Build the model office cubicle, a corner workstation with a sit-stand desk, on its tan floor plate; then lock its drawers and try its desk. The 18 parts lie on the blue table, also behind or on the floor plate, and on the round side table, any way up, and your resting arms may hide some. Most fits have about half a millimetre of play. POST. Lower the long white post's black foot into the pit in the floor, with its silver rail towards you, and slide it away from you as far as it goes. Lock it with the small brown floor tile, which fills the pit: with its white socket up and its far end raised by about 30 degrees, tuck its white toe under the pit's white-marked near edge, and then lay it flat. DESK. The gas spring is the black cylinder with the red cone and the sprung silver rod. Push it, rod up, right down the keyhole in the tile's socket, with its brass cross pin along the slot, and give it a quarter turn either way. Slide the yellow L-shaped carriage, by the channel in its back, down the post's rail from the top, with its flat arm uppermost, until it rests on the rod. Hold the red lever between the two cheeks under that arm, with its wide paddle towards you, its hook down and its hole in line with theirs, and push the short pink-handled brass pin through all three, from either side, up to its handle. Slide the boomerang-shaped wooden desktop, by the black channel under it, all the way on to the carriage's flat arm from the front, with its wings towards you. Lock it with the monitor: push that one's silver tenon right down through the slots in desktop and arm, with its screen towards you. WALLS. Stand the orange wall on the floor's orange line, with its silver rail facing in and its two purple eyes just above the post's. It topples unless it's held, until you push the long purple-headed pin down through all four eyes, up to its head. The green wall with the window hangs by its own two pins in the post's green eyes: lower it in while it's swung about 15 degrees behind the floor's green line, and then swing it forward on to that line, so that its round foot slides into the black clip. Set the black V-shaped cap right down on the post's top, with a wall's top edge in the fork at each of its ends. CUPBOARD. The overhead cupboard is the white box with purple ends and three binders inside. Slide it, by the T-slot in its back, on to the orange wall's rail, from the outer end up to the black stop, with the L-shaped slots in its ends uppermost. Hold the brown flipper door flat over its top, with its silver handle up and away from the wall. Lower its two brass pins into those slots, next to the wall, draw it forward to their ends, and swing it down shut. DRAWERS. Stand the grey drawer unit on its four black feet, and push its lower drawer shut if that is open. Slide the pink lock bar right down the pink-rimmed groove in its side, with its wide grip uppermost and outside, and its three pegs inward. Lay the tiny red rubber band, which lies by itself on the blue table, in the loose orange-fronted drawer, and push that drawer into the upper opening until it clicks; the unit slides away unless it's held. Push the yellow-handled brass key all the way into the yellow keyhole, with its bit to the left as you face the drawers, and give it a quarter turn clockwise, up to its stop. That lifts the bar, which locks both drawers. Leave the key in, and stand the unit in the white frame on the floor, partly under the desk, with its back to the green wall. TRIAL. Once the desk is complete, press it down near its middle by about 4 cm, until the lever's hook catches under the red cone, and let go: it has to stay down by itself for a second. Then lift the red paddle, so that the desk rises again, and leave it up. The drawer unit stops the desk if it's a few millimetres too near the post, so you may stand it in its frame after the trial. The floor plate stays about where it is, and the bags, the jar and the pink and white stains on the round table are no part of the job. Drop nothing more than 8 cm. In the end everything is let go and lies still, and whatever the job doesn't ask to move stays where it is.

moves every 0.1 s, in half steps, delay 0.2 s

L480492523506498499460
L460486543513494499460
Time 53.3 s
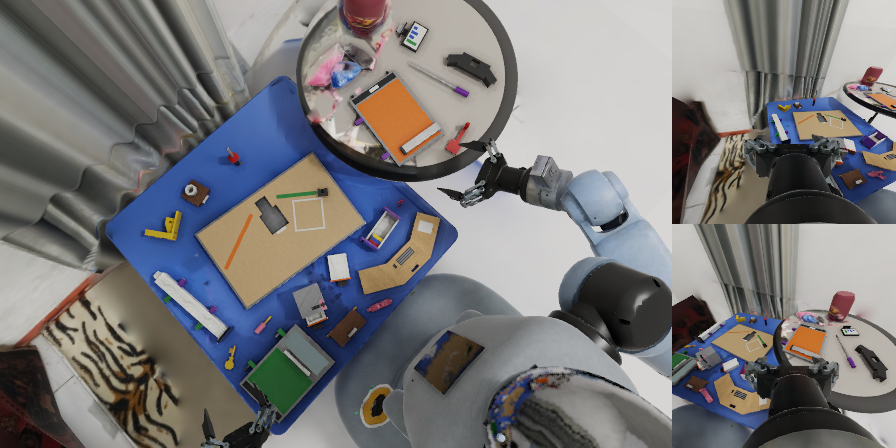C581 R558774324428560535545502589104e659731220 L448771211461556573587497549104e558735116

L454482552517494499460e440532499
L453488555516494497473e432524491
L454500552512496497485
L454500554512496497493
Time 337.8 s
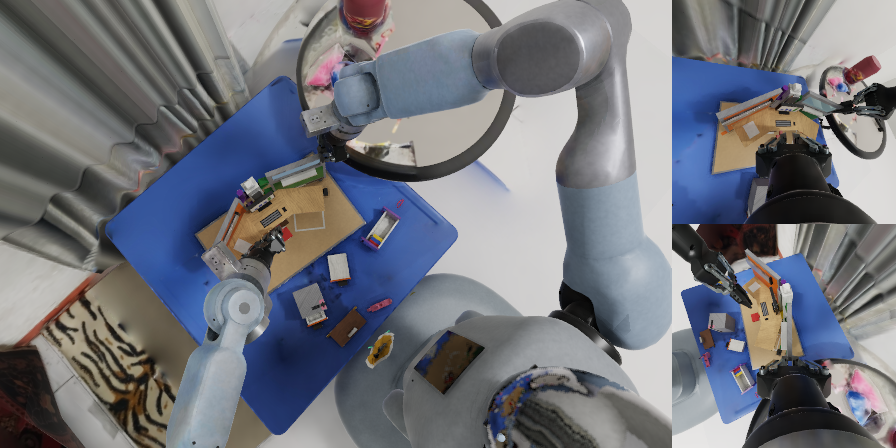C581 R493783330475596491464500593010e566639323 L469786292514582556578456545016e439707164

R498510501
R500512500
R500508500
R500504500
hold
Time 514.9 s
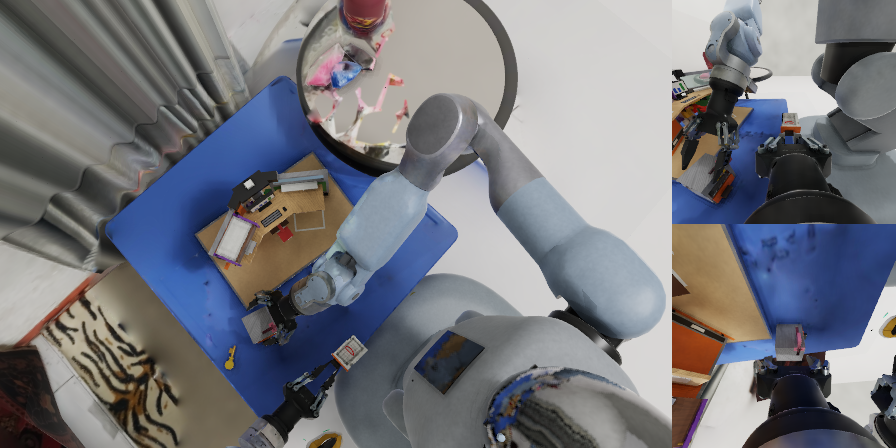C581 R455811239437571467546500411081e549708323 L501800220563550560569500428021e453689123

R493508494e508526494
R493508494e511530495
R497506497499500498460
R500502500502500499460
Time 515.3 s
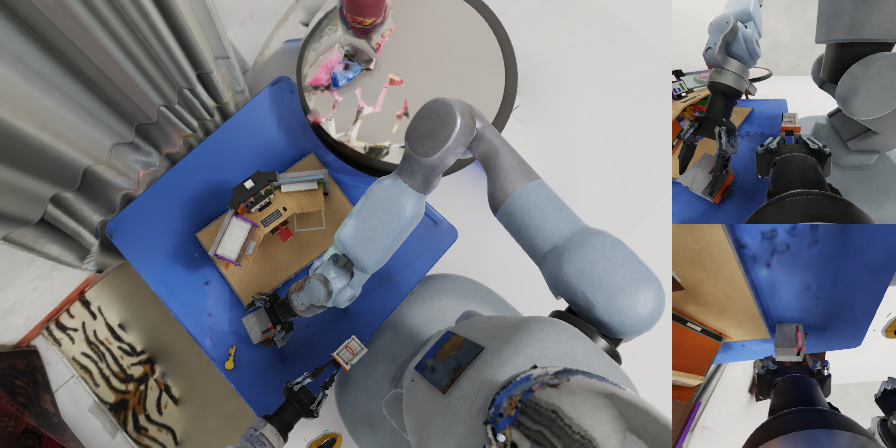C581 R453812238437571467546500411081e549711322 L501800220563550560569500428021e453689123

R500500500502500499460
R501500497500500500460
R501500497500500500460
R501500497500500500460
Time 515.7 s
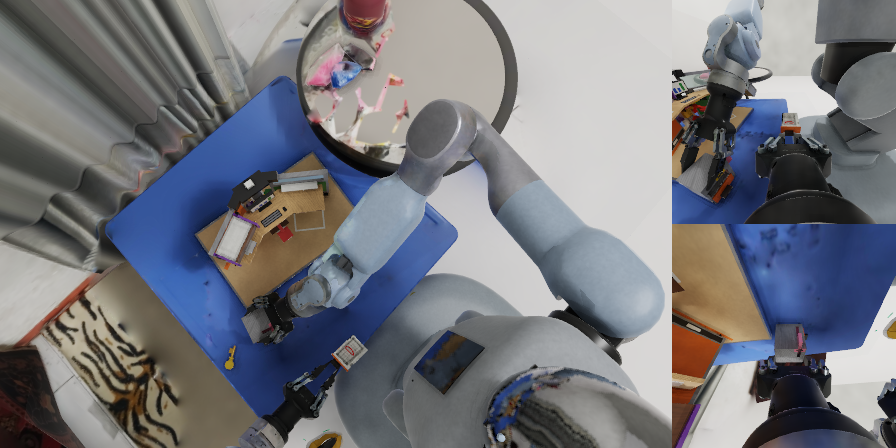C581 R453813238437571468546500411064e550712322 L501800220563550560569500428021e453689123

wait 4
L523506503504486498490
L548510504508470494490
L558512493508466490490
L544516491507464490490
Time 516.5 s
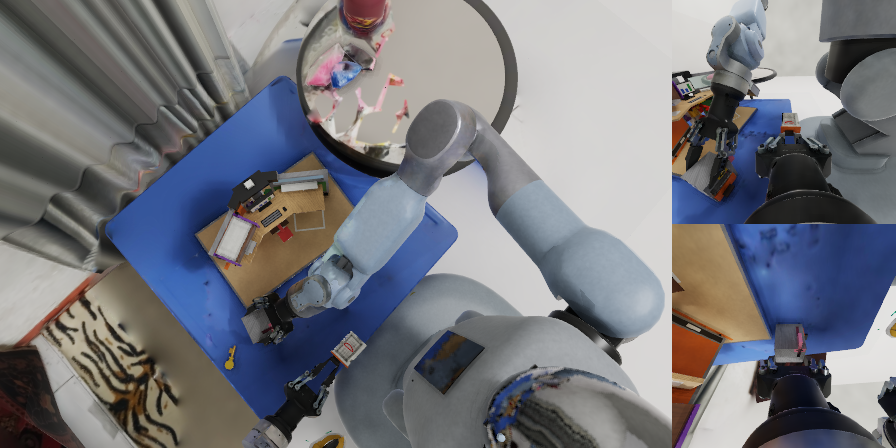C581 R453813238437571468546500411064e550713322 L502801222557548566575503434021e453690123

L523520494507464490490
L515520489504464489490
L495526485501464493490e505536502
L486526484501464493490e508538498
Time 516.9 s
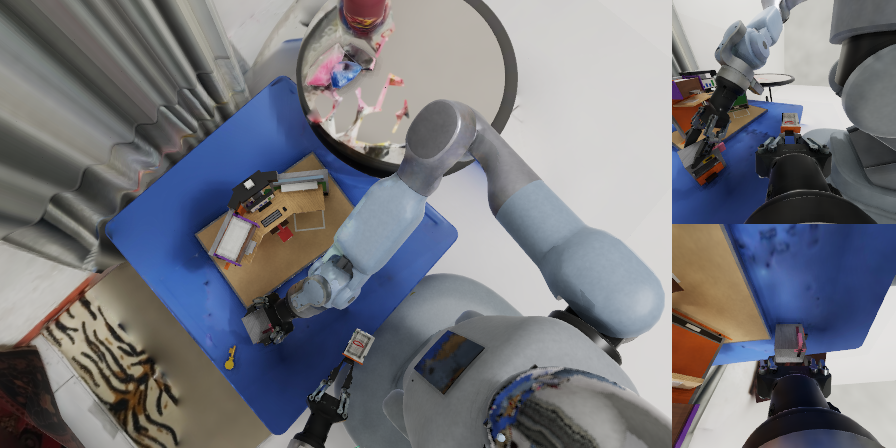C581 R453813238437571468546500411064e550713322 L507804222539541583590501457021e453694123

L472528487499462494490
L465528485497462495490
L455528483498462496490
L450528483497464497490
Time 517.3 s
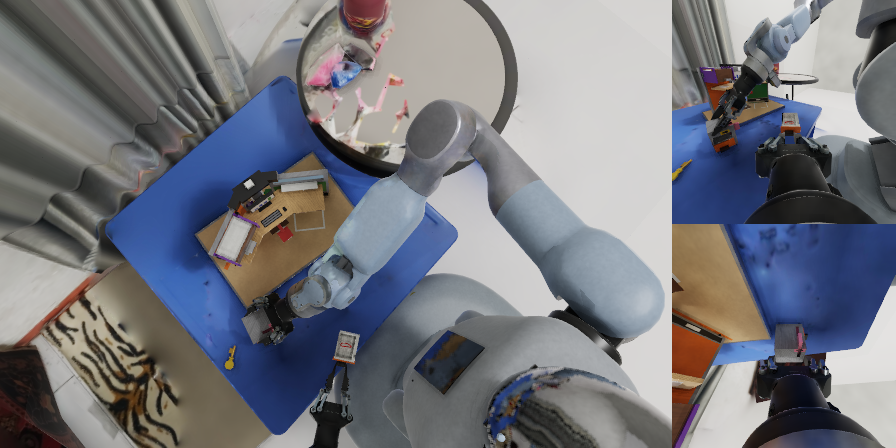C581 R453813238437571468546500411064e550713322 L502809219517539591599498483021e454701124

L442528480494464496490e515520489
L439524482495462498490e517516485
L434522480493462499490
L435522479491464500490
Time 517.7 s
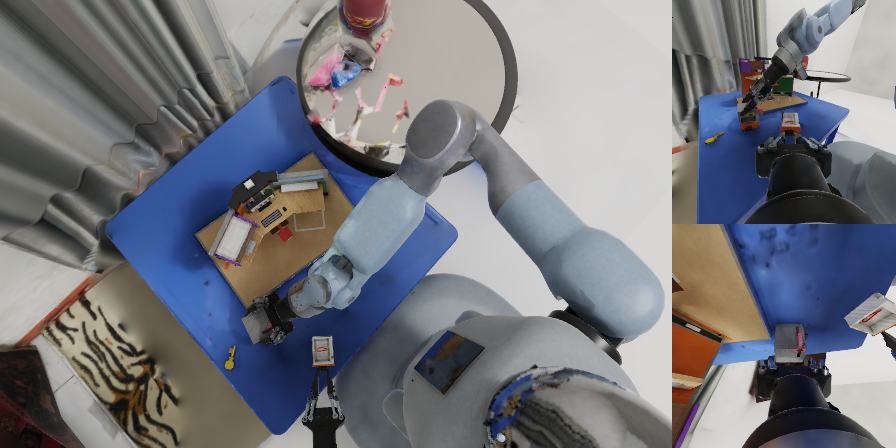C581 R453813238437571468546500411064e550713322 L491814216492541591599496510021e456706124

L461508492496478500490
L471506494496482500490
L458508491494478501490
L461506492494480501490e513500485
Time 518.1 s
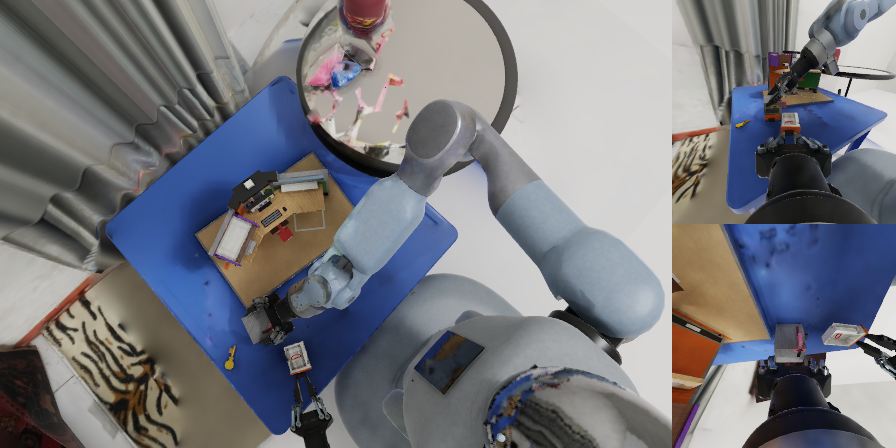C581 R453813238437571468546500411064e550713322 L479817212473546585595497532021e457707123

L477502497496488500490e514500483
L482500504497492499490
L483500515
L484498518500496500490
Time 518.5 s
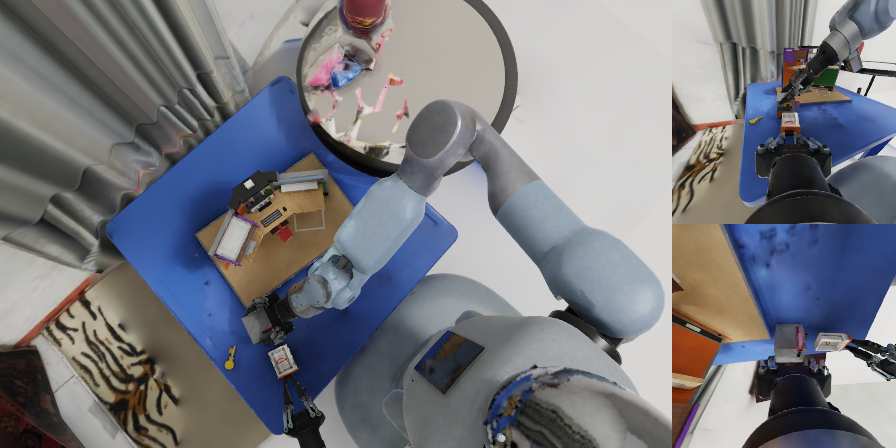C581 R453813238437571468546500411064e550713322 L473819210463549579590499543021e459707121

L485498516
L489500514
L489500514501498502490
L489500514e509506491
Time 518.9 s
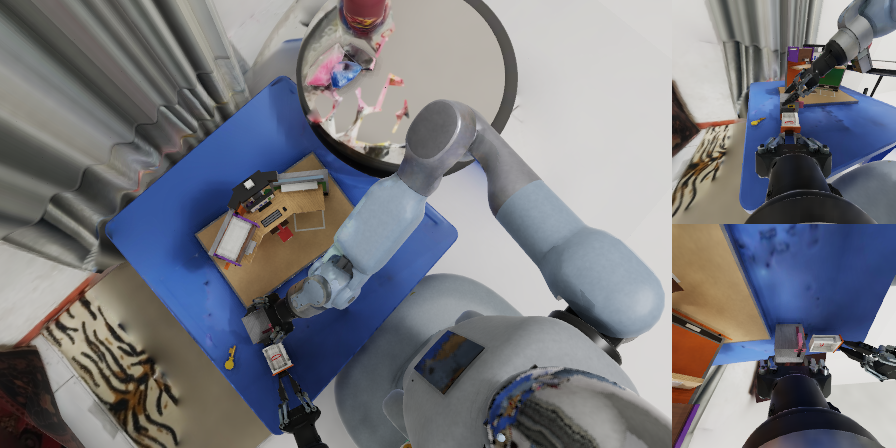C581 R453813238437571468546500411064e550713322 L470819212462550578589499545021e459707121

L490500511500498500490e510504489
L491500504
L495500503
hold
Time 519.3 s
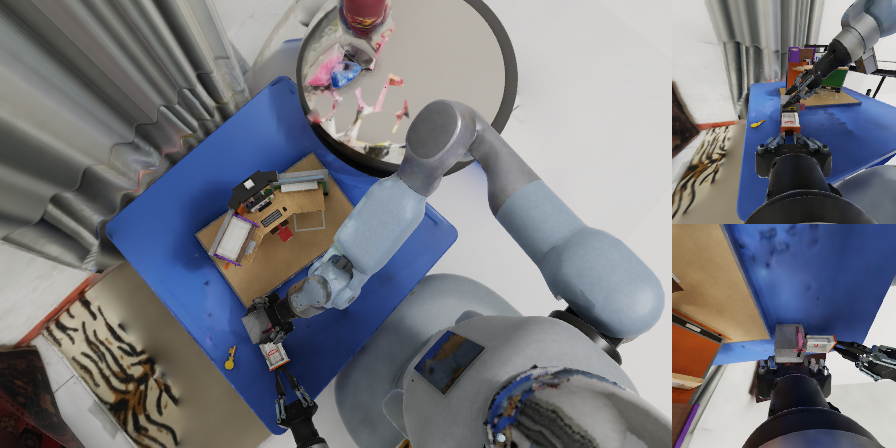C581 R453813238437571468546500411064e550713322 L468819215461550577589499546021e460708120

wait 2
L497494499491502495490
L497488499483506492490
L495476503482508490490
L497474503484510490490
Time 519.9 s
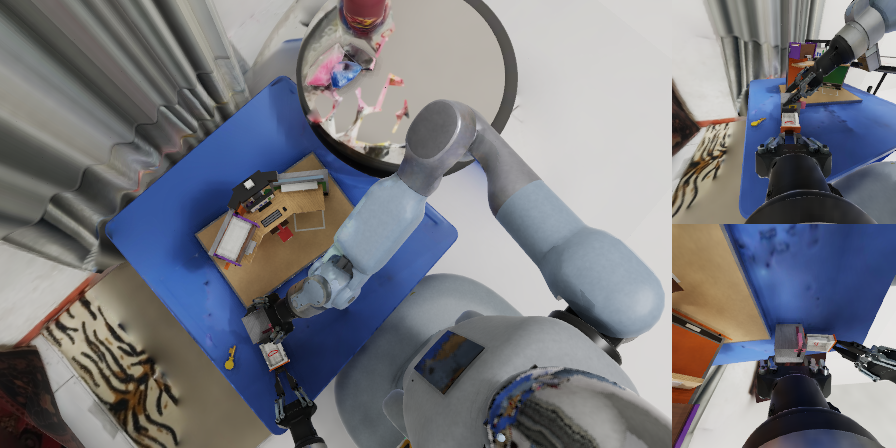C581 R453813238437571468546500411064e550713322 L468819214463555575590500545021e459705119

L493480508493506494490
L492488512
L499498507
L500498504
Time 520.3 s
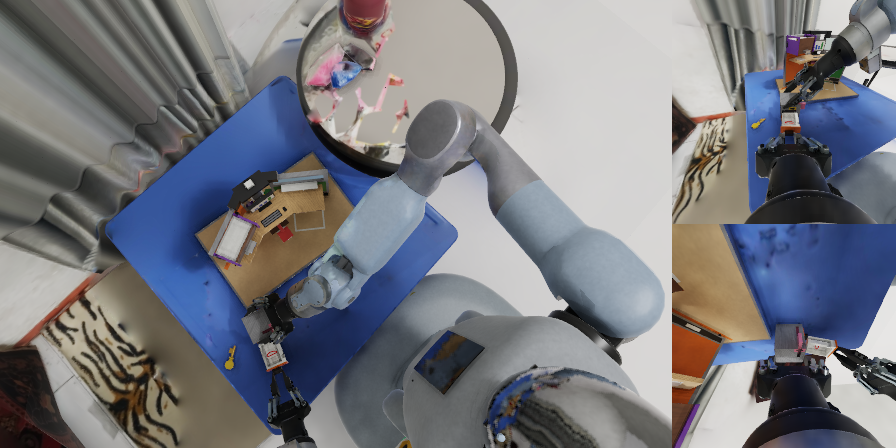C581 R453813238437571468546500411064e550713322 L467816214470563571592499540021e459695117

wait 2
L499500507
L498500510
L495494509
L491490504
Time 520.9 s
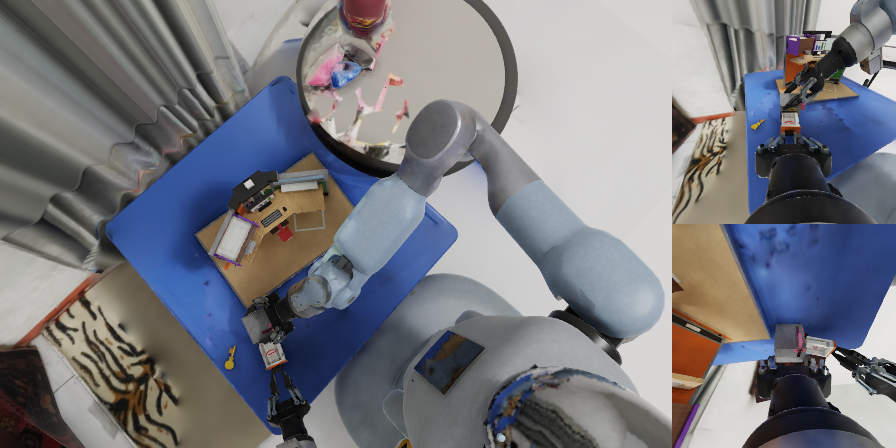C581 R453813238437571468546500411064e550713322 L467816215470563571592499540021e459696117

L494496505506496504490
L496506506510494508490
L501512506512494508490
L503512505514494507490
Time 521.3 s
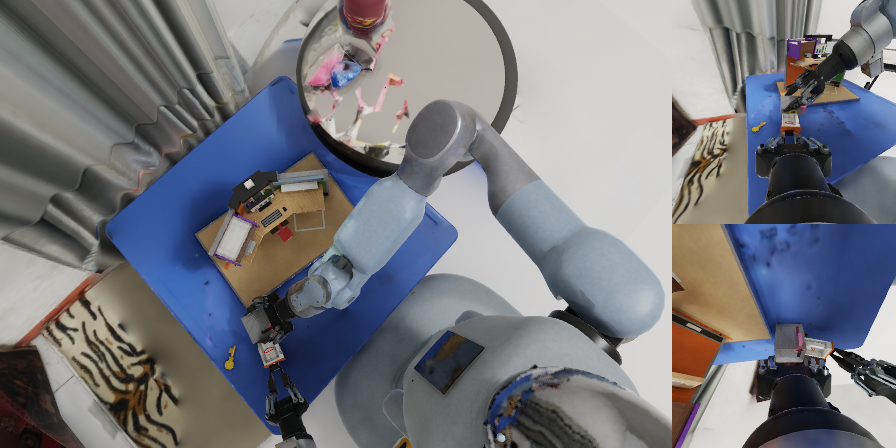C581 R453813238437571468546501411064e550713322 L466815217468561572591499541021e459697117

L501510502509496505490
L500508504505498502490
L497508508506498504490
L496508511507496506490
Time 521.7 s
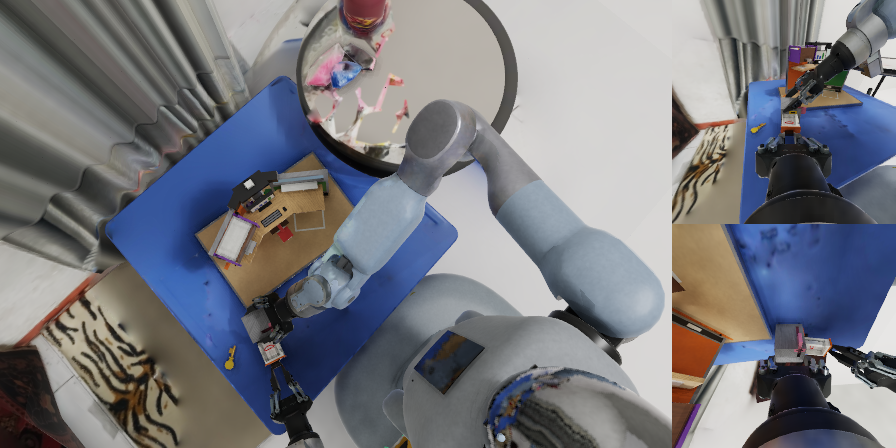C581 R453813238437571468546501411064e550712322 L466816218463554576590499544021e459704120

L497508512508496503490
L499506507e513518494
Le511508491
hold
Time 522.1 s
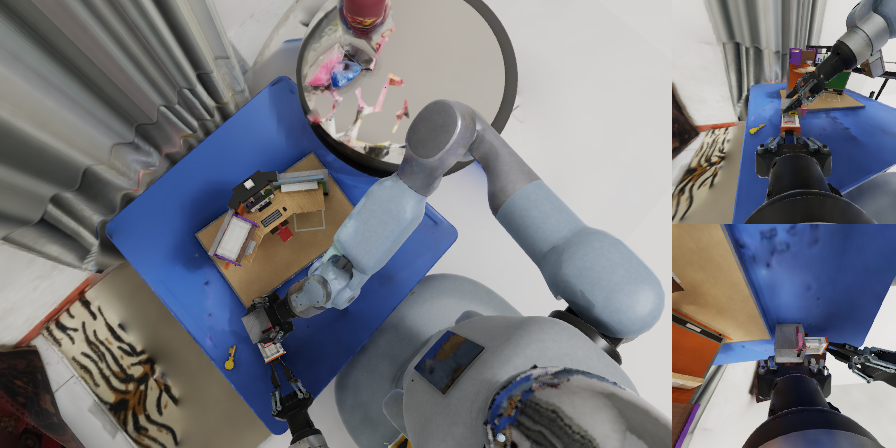C581 R453813238437571468546501411064e550712322 L466818220460550577589499546021e459709121

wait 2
L498498501
L499496503
L497496508
L494498511
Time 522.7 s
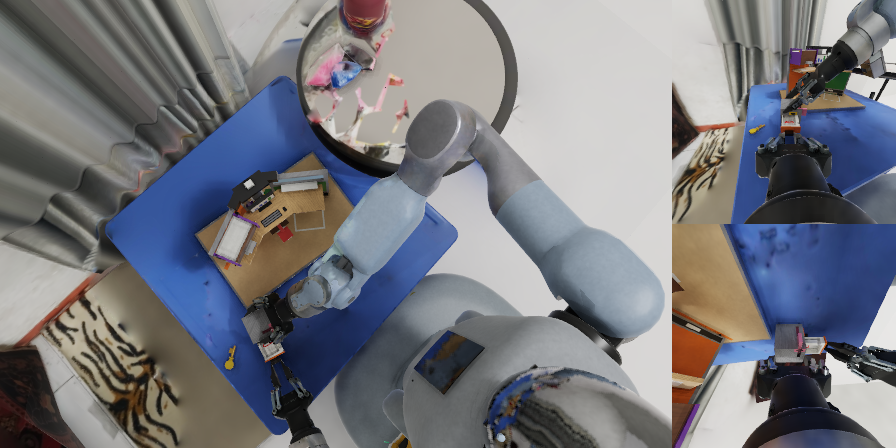C581 R453813238437571468546500411064e550713322 L465818220460549577589499546021e461709120

L494498511
L493498514
L491498515
L493496514e508504494
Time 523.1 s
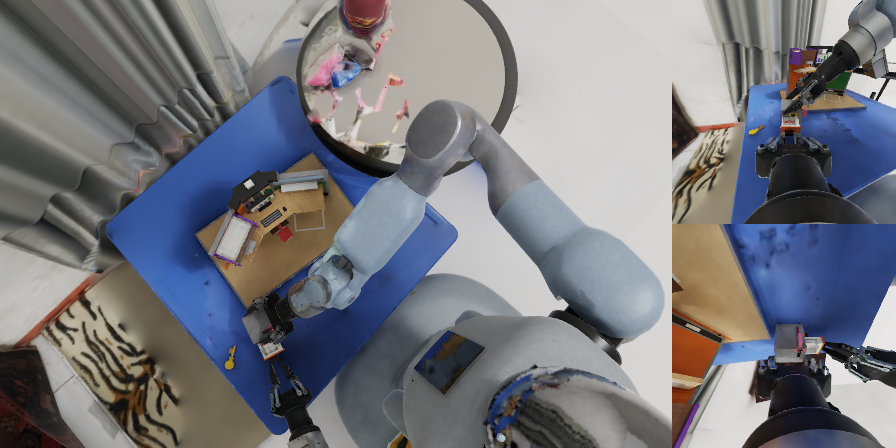C581 R453813238437571468546500411064e550713322 L465818221460549577589499546021e460709120

L495496509e509502491
L497498503
hold
hold
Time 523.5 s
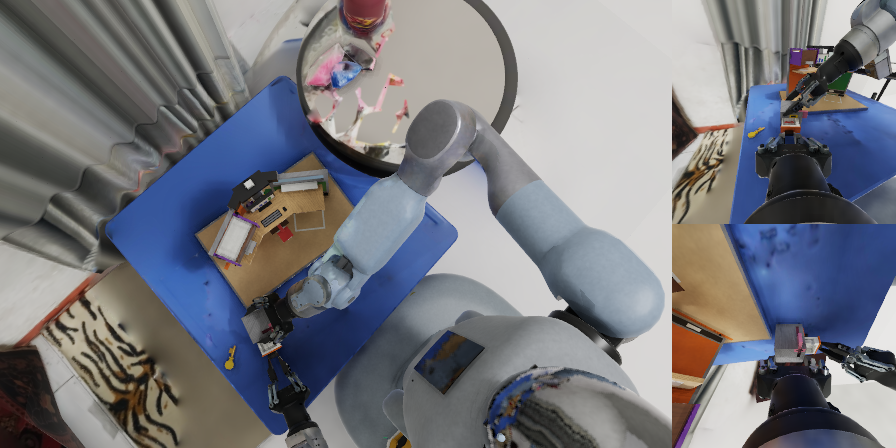C581 R453813238437571468546501411064e550713322 L464818223460549577589499546021e461710120

L499498503
L499498503
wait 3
L495498509
L493498514
L490496518
L494498511
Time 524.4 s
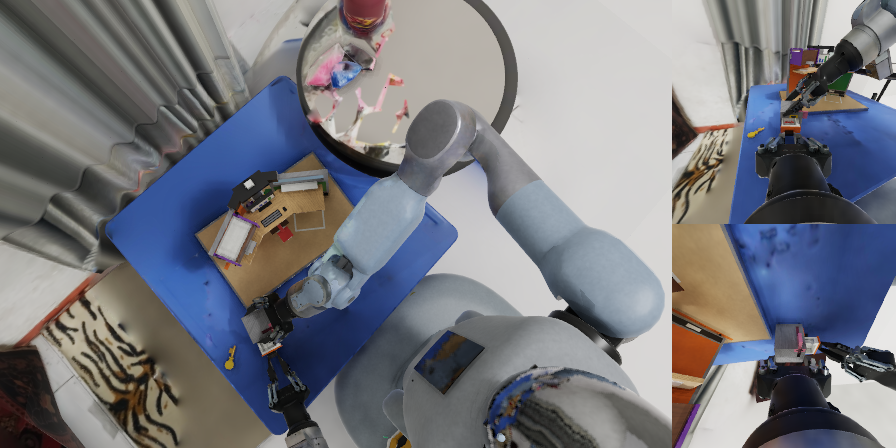C581 R453813238437571468546501411064e550713322 L463818224460549577589499546021e461710120

L496498511
L494498511
L493498514
L493498514
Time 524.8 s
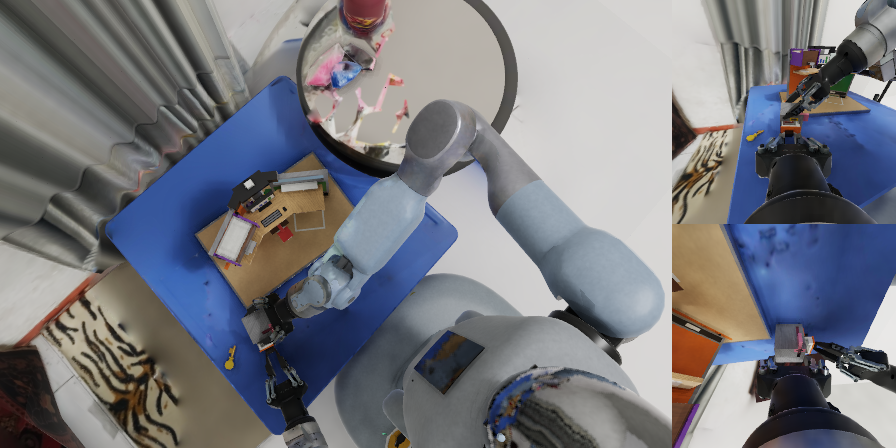C581 R453813238437571468546500411064e550713322 L462818226460549577588499547021e461711120

L494496511e508504494
L498496505e509502491
hold
hold
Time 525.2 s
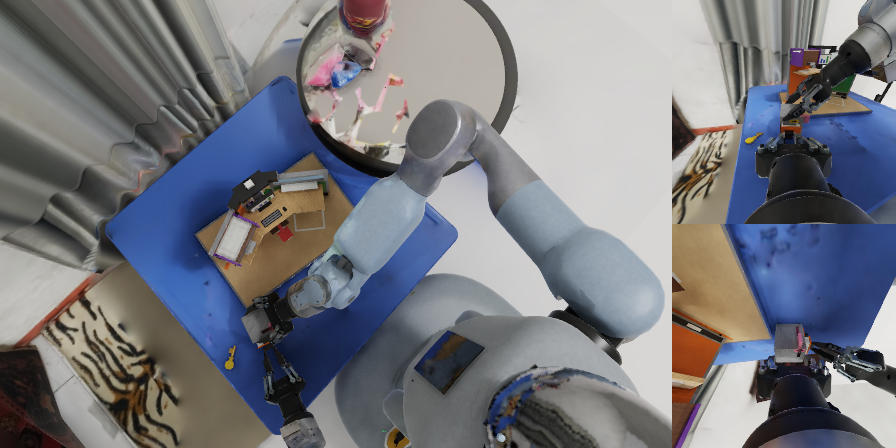C581 R453813238437571468546501411064e550713322 L461818228460549577589499547021e462711120

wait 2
L499498503
L499496503
L497496508
L495496513
L493496514
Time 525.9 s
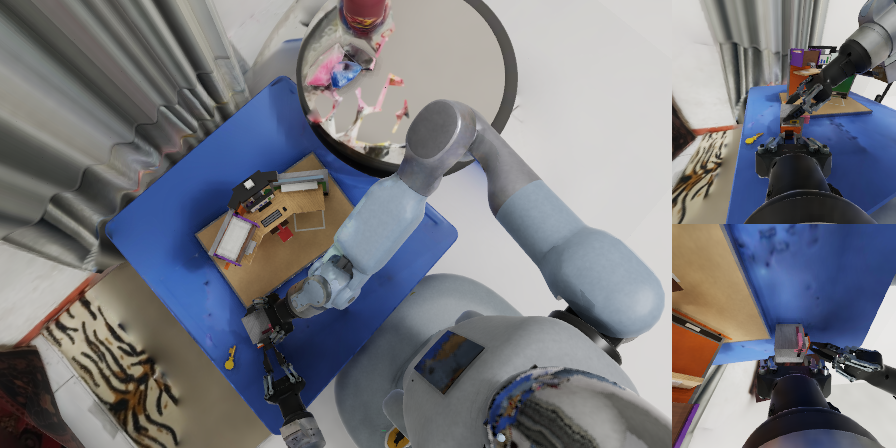C581 R453813238437571468546500411064e550713322 L461818228460549577589499546021e462712120

L493496514
L492496517
R503500497 L490494518
R502500495 L493494514
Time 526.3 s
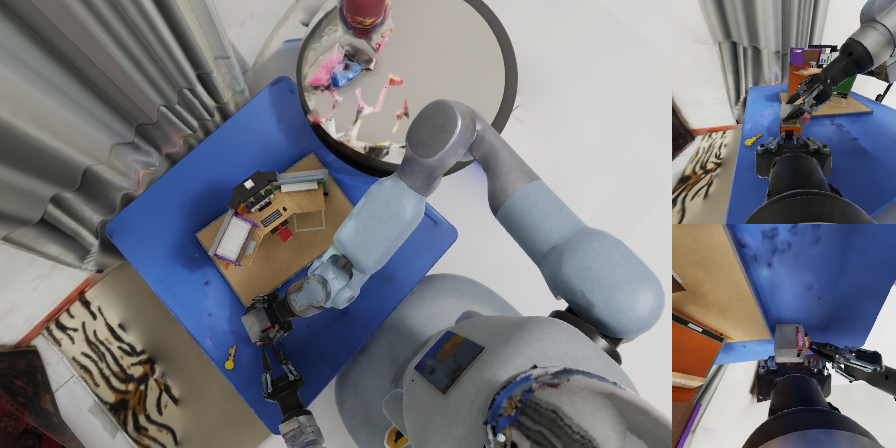C581 R452813239437571469546501411064e550712322 L461818229460550577589499546021e462712120

R502500495 L495494509e506506495
R503500497 L497496508
R503500497 L496496506
L496496506
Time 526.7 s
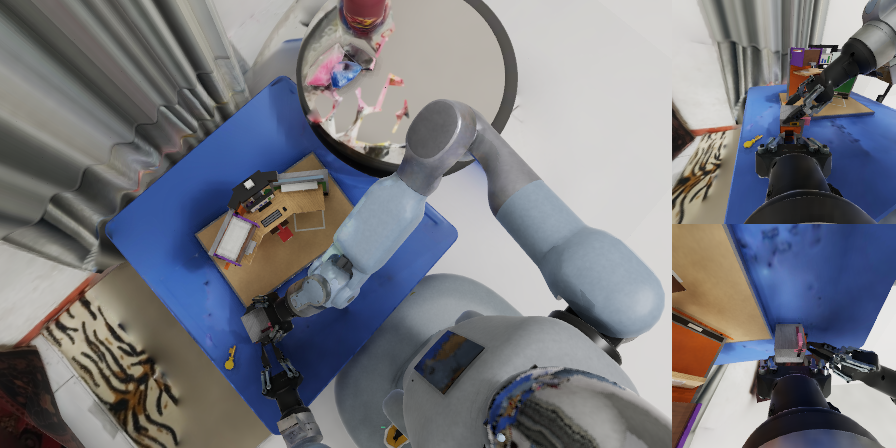C581 R452813239437571468546501411064e550712322 L460818230460550577589499546021e462712120

L498496505
L498496505
L498496505
L498496505
L498496505
L497496503
L497496503
L497496503
L497496503
L499496503
L499496503
L499496503
L499496503
L499496503
L499498503
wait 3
R501500497499500498514 L499498503501500502514
R501500497499500498514 L499498503501500502509
R501502497500498500512 L500500500500500500506
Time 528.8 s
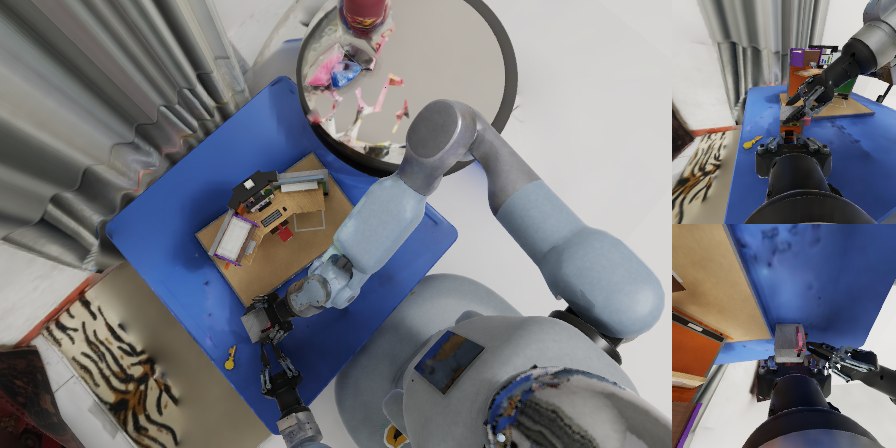C581 R452813238437571468546501411064e550712322 L460818231460550577589499546021e463713119

L502510490
L503512488
R496498502 L503514488
R496498502 L503514488
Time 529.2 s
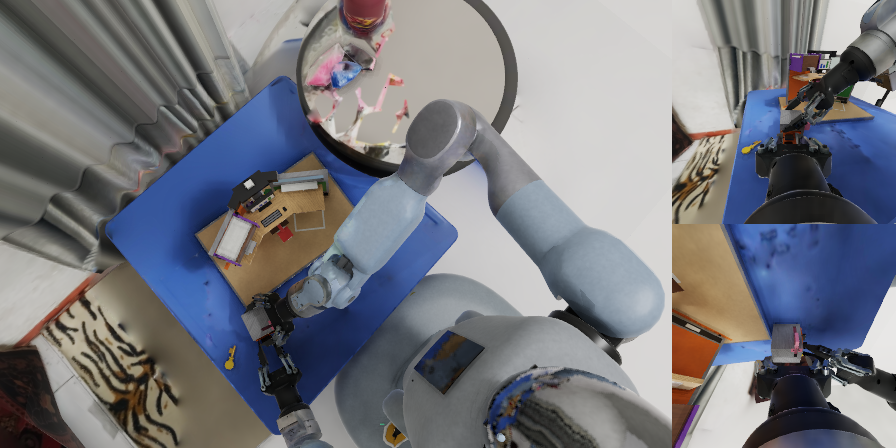C581 R453813238438571468546500411078e550712322 L459816233460547578589499546029e463713120

R496498502 L502514486
R513478509 L509504472
R528460518 L518494457
R540454530 L526492442490502498500
R541456545 L535496433487506495500
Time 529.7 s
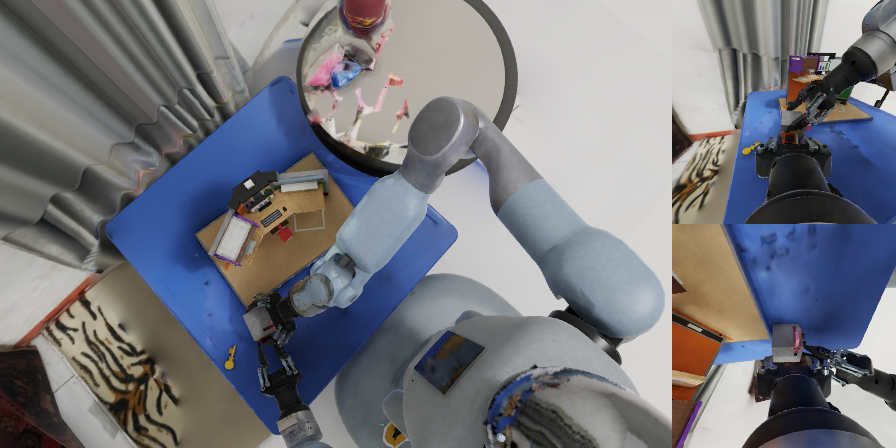C581 R454812238438571467547500412078e551712323 L459814233460547579589499546029e463712119

R529470539e546482529 L526500446488506497500
R528486542e548490524 L515510460485510496509
R535496552 L508514465480516496509
R542504567 L497512464477516497506
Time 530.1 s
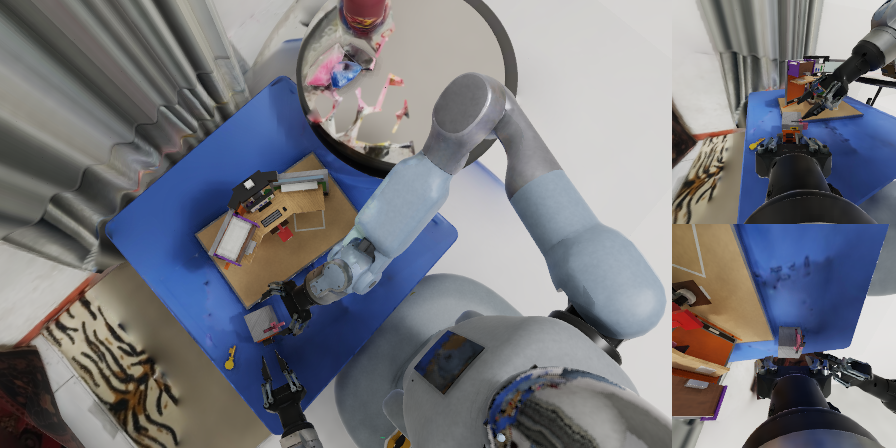C581 R464804244438571467547500412078e561705330 L463809225463550579591500542030e462702116

R523500546 L498512472484508499500
R526500543 L494512477486510498500
R536498550 L491518471480514496500
R547504564 L477516469478516499500
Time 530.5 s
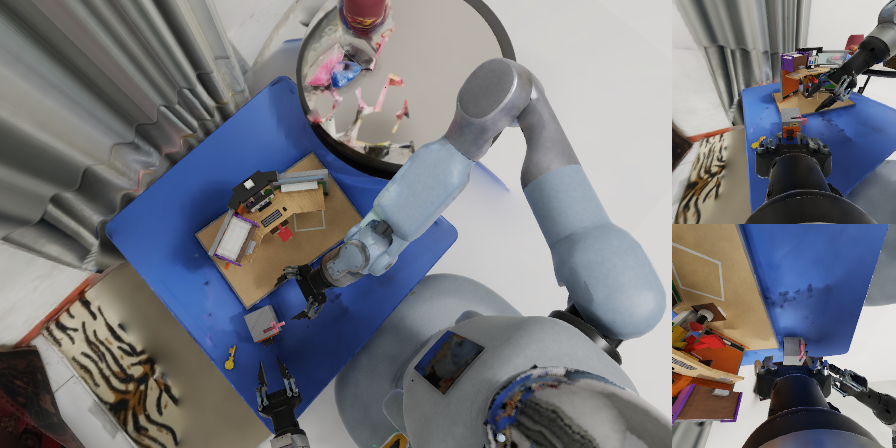C581 R471805253438571466547500412078e571703334 L463809222472557577594502533037e461694114

R525498541 L489514476485510500500
R505496520e521502503 L477518473482512499500
R493494510e509506500 L468526468472520495500
R494498511 L439522468469522499500
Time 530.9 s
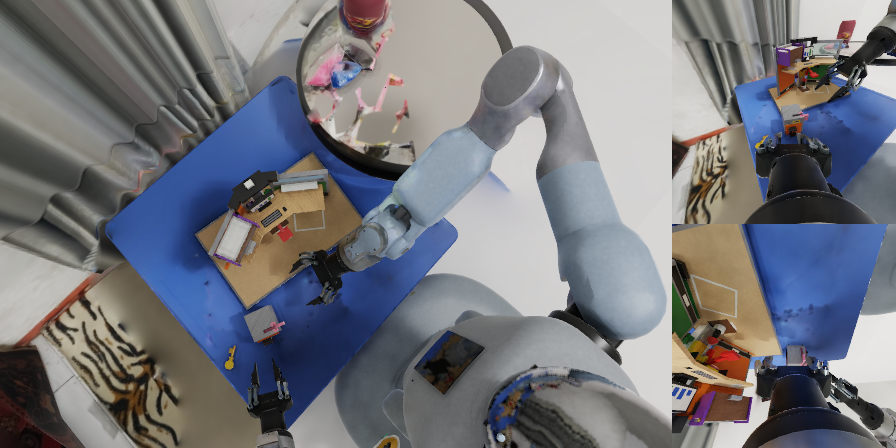C581 R479806260438571467547500412078e579700337 L461810221480565574597505522037e461688114

R494498511 L437522472471524500500
R494498511 L437524472473524499500
R494498511 L434526471473520499500
R495498509 L454520477482510499500
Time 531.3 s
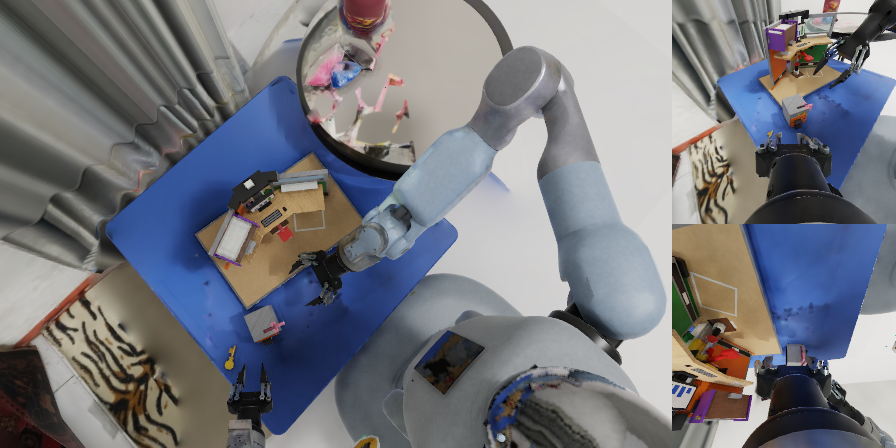C581 R479805260438571467547500412078e580700337 L453812218495577563600505502037e461684113

R496500506 L464518479484510499500
R497500503 L472524473479512497500
L464518479482510499500
L476516480487506500500
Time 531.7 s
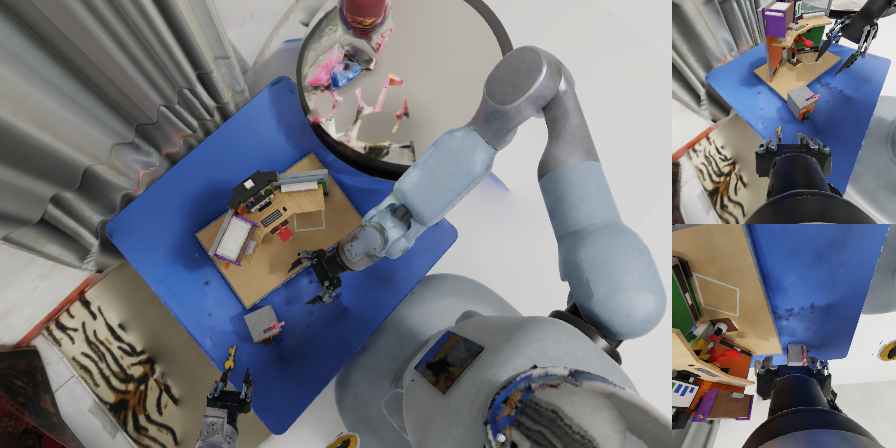C581 R479805261438571467547500412078e580700337 L445814217503584554599504488037e461687114

L481518478488504497500
L485518476488506497500
L483516477488504497500
L487516477488504497500
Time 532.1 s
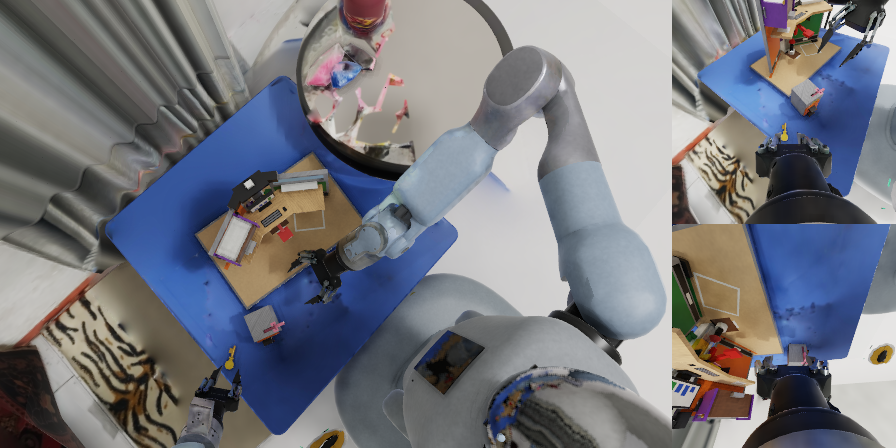C581 R478805261438571467547500412078e580700337 L440815216507588547598503480037e459690116

L488516479488504499500
L488516479488504499500
L490516478490502498500
L493514481492498497500e504514498
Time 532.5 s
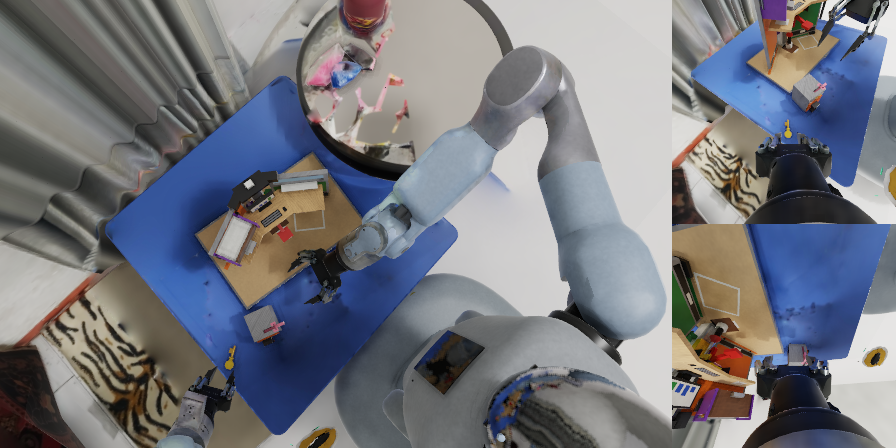C581 R478805261438571467547500412078e580700337 L437816215510590542597502475037e458692117

L500514480494496496500e505510496
L506516480495496498500
L507516477495498498500
L506514480494498496500
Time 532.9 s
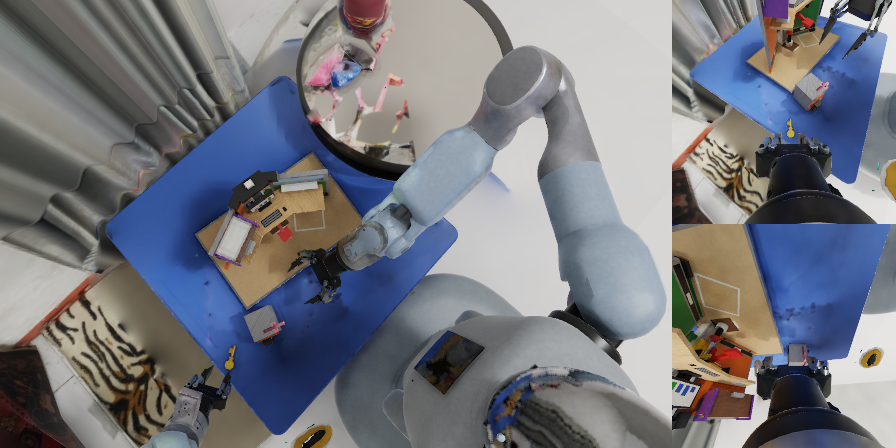C581 R478805261438571467547500412078e580700337 L435816216510591540596501473037e458695117

L506514480494498496500
L502514479495496498500
L502514481497496497500
L504514480497496497500
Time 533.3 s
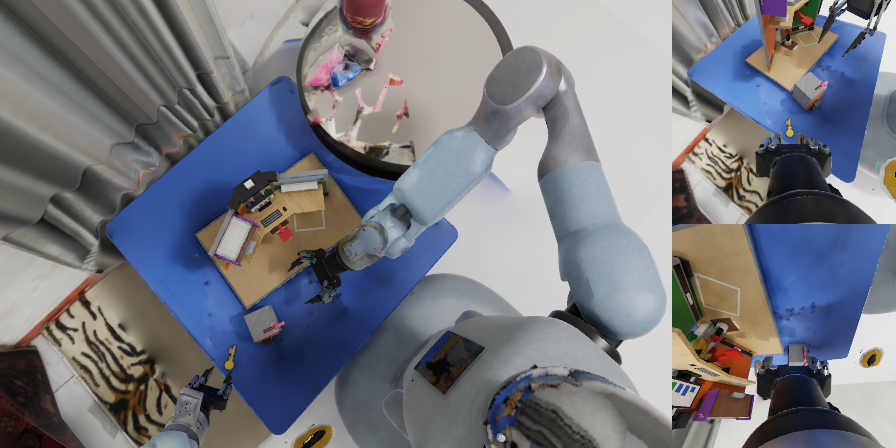C581 R478805261438571467547500412078e580700337 L436816215510591540596501473037e458695117

L503514479495496498500
L505514478495498498500
L505514478495498498500
L505514478494496496500
